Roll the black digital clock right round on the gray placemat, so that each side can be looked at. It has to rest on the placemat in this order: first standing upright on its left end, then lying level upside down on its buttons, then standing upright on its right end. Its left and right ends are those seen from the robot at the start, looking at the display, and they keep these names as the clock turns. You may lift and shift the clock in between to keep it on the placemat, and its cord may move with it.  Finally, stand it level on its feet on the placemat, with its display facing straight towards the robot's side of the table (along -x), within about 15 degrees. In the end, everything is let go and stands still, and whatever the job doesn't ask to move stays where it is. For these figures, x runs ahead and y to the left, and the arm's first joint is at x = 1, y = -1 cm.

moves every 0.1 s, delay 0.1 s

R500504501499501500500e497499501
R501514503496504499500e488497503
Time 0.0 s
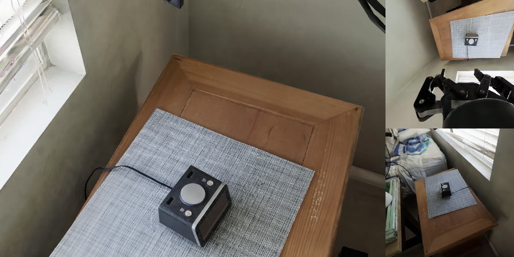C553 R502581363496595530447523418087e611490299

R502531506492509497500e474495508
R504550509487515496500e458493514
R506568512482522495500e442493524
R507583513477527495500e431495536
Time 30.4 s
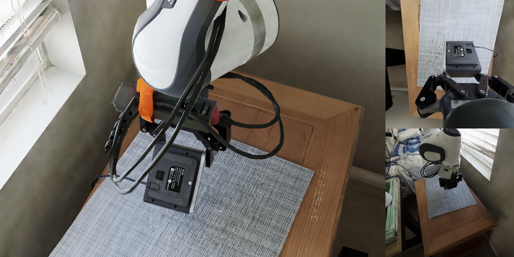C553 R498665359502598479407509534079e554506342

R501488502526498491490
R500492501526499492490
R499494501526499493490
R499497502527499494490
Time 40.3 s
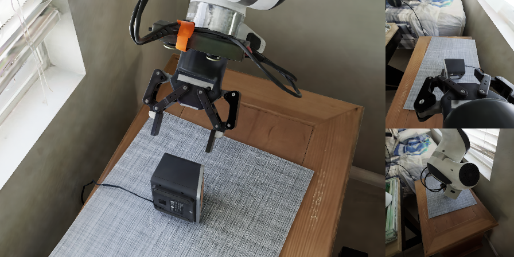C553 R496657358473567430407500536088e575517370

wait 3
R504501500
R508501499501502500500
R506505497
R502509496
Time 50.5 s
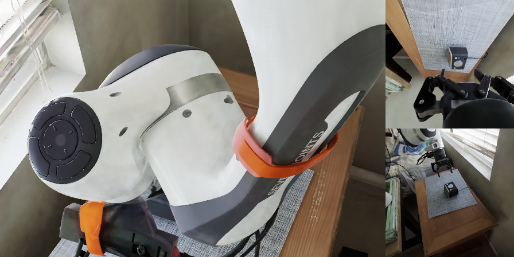C553 R492654343518588543406503533088e550502305

hold
hold
hold
hold
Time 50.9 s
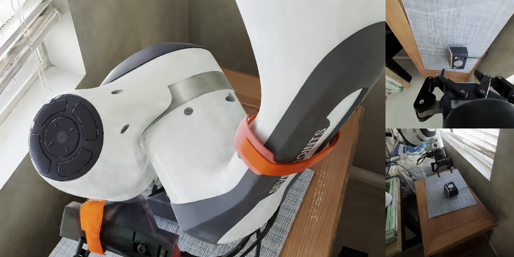C553 R492654344518588543406503533088e550502305

hold
hold
hold
hold
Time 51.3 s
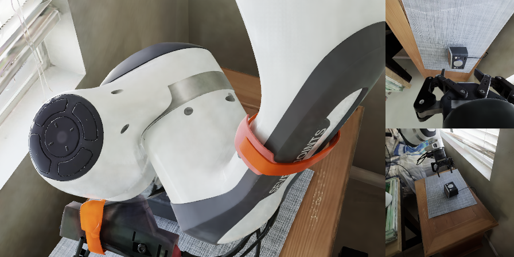C553 R492654343518588543406503533088e550502305

hold
hold
hold
hold
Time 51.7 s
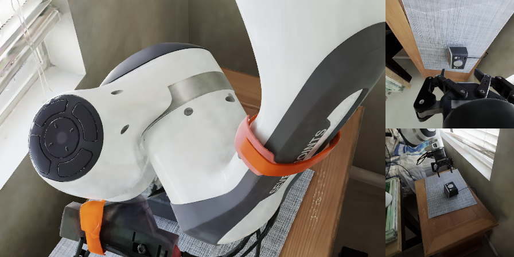C553 R492654343518588543406502533088e550502305

done
